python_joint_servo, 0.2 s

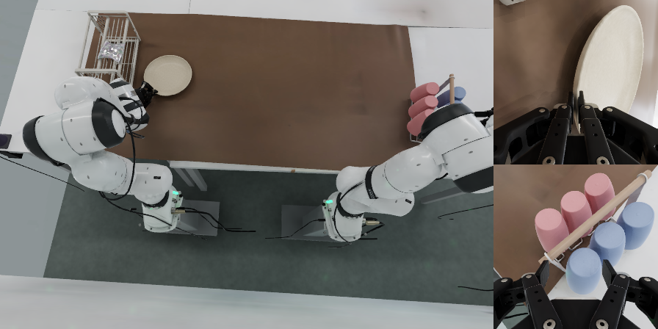R joints -22 2 -48 -114 33 94 -117, 300 -808 204, 38 45 -81, 65 -75 -12, 71. L joints -4 -9 14 -157 -103 151 47, 457 471 26, 65 -34 -68, 61 -30 73, 8. Camera -222 12 1168, 30 1 -95, 5 -100 0
right.servo_j([-0.380, 0.037, -0.844, -1.981, 0.568, 1.641, -2.035])
right.gripper.move(0.071)
left.servo_j([-0.063, -0.166, 0.236, -2.744, -1.805, 2.637, 0.818])
left.gripper.move(0.008)

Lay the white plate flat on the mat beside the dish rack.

right.servo_j([-0.390, 0.071, -0.846, -1.976, 0.602, 1.665, -2.092])
right.gripper.move(0.072)
left.servo_j([-0.054, -0.149, 0.244, -2.739, -1.858, 2.604, 0.890])
left.gripper.move(0.000)
